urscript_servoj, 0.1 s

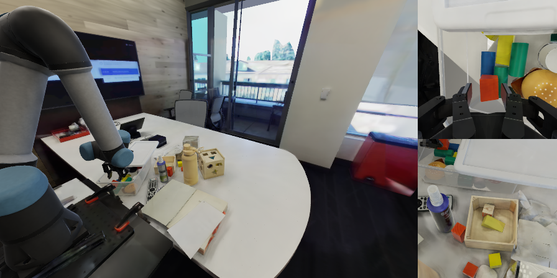R joints -177 -62 144 -164 -68 -31, 305 245 99, -16 37 -92, 51 -77 -40, 42. Camera 12 -535 646, 78 45 -43, 49 -87 0
servoj([-3.0827, -1.0737, 2.5123, -2.8610, -1.1888, -0.5388])
rq_move(129)

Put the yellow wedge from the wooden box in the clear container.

servoj([-3.0987, -1.3624, 2.4551, -2.5089, -1.1911, -0.5558])
rq_move(130)
